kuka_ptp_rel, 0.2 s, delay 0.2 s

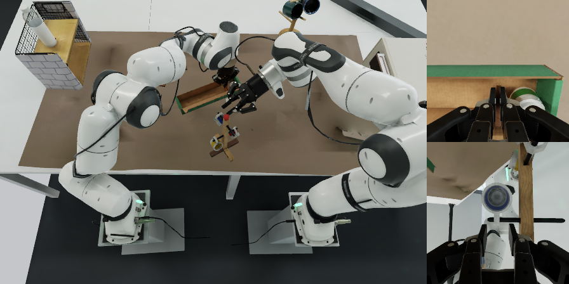R joints 20 -12 3 -136 66 98 55, 296 -25 248, -47 78 -42, -86 -51 0, 31. L joints -33 35 -12 -86 8 121 -69, 556 -27 44, -1 0 -100, 43 -90 0, 8. Camera -203 21 1079, 40 0 -92, 1 -100 0

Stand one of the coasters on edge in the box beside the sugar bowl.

R: GRIP(31.0)
L: PTP_REL {A1 -0.12, A2 0.07, A3 0.01, A4 -0.18, A5 0.03, A6 0.25, A7 -0.14}
L: GRIP(0.0)
